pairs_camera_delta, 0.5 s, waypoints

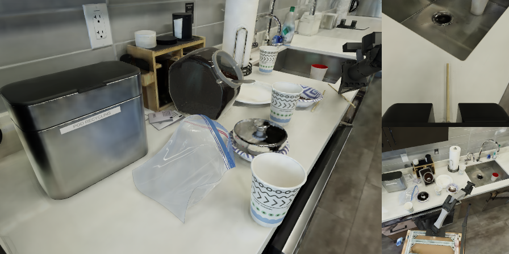R 579 -136 929, 2 12 99, 100 2 -2, 2. Camera 384, 1 -85 -53

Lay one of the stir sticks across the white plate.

position x=-2 y=-45 z=-34 rotation rx=-1.4 ry=-0.3 rz=+0.1 grip=-2
